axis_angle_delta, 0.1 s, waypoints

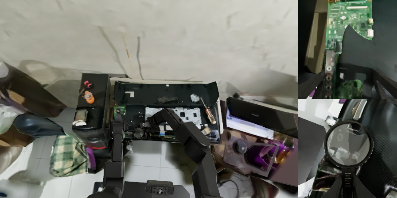R 468 74 8, -20 48 -85, 92 39 0, 16. L 506 259 10, 51 12 -85, 14 -99 -6, 71. Camera 54 39 1254, 46 3 -89, 7 -100 1

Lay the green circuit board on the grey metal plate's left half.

right position: 0.0 0.1 0.0; rotation: -0.66 0.24 -0.71 0.7; gripper: 0.0
left rotation: 0.49 0.87 0.07 0.9; gripper: 3.0
